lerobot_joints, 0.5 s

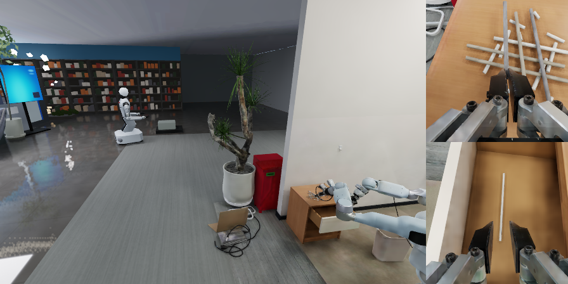R joints 14 65 -47 70 27 -29 -60, 587 70 375, 7 61 -79, 99 5 13, 18. L joints -21 -51 57 -79 -119 26 -55, 753 220 412, 71 10 -70, 13 -99 -1, 3. Camera -629 1500 1481, 93 -20 -32, -22 -98 0
{"right_j1.pos": 14.2, "right_j2.pos": 65.0, "right_j3.pos": -46.5, "right_j4.pos": 70.4, "right_j5.pos": 27.0, "right_j6.pos": -29.0, "right_j7.pos": -60.2, "right_grip.pos": 18, "left_j1.pos": -20.7, "left_j2.pos": -50.6, "left_j3.pos": 57.1, "left_j4.pos": -79.3, "left_j5.pos": -118.5, "left_j6.pos": 26.0, "left_j7.pos": -55.5, "left_grip.pos": 3}

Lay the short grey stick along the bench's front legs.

{"right_j1.pos": 17.5, "right_j2.pos": 60.2, "right_j3.pos": -44.5, "right_j4.pos": 75.8, "right_j5.pos": 25.9, "right_j6.pos": -22.4, "right_j7.pos": -62.1, "right_grip.pos": 18, "left_j1.pos": -22.6, "left_j2.pos": -37.5, "left_j3.pos": 65.2, "left_j4.pos": -93.3, "left_j5.pos": -98.6, "left_j6.pos": 28.9, "left_j7.pos": -35.3, "left_grip.pos": 0}
